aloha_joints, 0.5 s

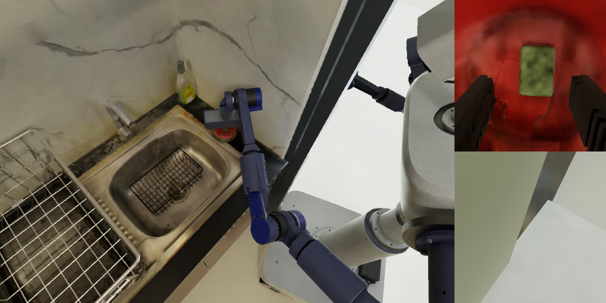R joints -97 66 112 -142 25 42 -8, 444 -426 184, 92 0 -39, 11 -96 26, 82. L joints -4 119 -41 -46 -36 82 2, 567 -108 207, 20 -35 -91, -87 -50 0, 35. Camera 328 415 946, 21 -48 -85, -92 -40 0
[-0.065, 2.078, -0.714, -0.797, -0.628, 1.437, 0.039, 0.43, -1.697, 1.153, 1.958, -2.471, 0.443, 0.734, -0.140, 1.00]

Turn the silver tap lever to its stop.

[0.071, 1.871, -0.722, -1.239, -0.439, 1.403, -0.167, 0.00, -1.697, 1.153, 1.958, -2.471, 0.443, 0.734, -0.140, 1.00]
